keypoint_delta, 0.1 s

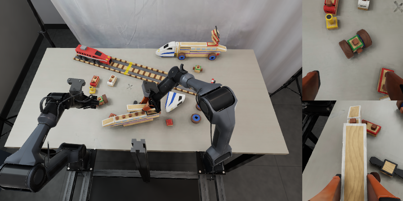R -47 773 419, -66 70 -28, -22 18 96, 31. L -312 738 432, 7 86 50, 99 0 -14, 82. Camera 903, -1 86 50, 100 2 0

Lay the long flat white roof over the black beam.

R502507503498500508503496481 L500500500505500499496500501
